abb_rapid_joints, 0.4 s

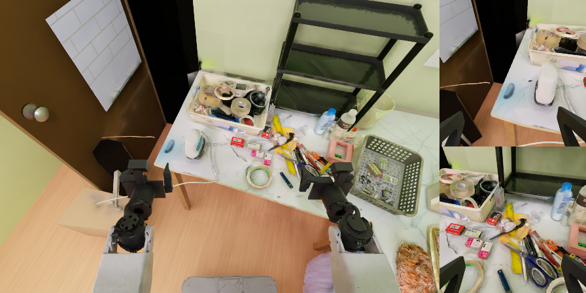R joints 30 -3 -3 126 -4 -25 1, 451 -245 240, 94 0 -33, 0 -100 -1, 89. L joints -30 4 4 -127 3 26 0, 455 258 248, 94 2 -33, 1 -100 -3, 89. Torso joints -170. Base. Camera 162 60 835, 53 -1 -85, 0 -100 1
T_ROB_R: MoveAbsJ [30.3,-2.8,-3.0,126.1,-4.2,-25.4,0.9], vmax, fine, tool0;
T_ROB_R: g_MoveTo 89.1;
T_ROB_L: MoveAbsJ [-29.9,4.0,3.6,-126.5,3.2,26.1,0.1], vmax, fine, tool0;
T_ROB_L: g_MoveTo 89.3;
Set_torso [-170.0];
Set_base [0.0,0.0,0.0];

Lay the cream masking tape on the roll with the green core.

T_ROB_L: g_MoveTo 89.2;
Set_base [14.5,12.7,1.2];
